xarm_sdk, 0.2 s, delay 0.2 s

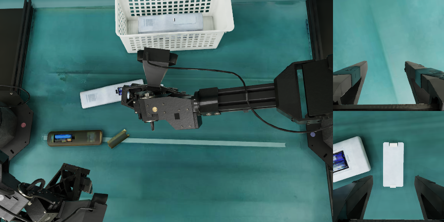R 89 36 52, 45 -2 -89, -9 -100 -2, 42. L -190 183 121, -5 -28 -96, -97 25 -2, 39. Camera -164 3 809, 26 0 -96, 1 -100 0
right.set_servo_cartesian([89.3, 35.7, 51.7, -178.6, -26.6, -6.0])
right.set_gripper_position(626)
left.set_servo_cartesian([-190.3, 182.9, 120.6, -178.9, -16.5, -104.7])
left.set_gripper_position(591)

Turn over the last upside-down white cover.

right.set_servo_cartesian([89.6, 34.7, 40.8, -179.3, -28.2, -6.2])
right.set_gripper_position(610)
left.set_servo_cartesian([-190.3, 183.0, 120.3, -178.9, -16.4, -104.7])
left.set_gripper_position(606)
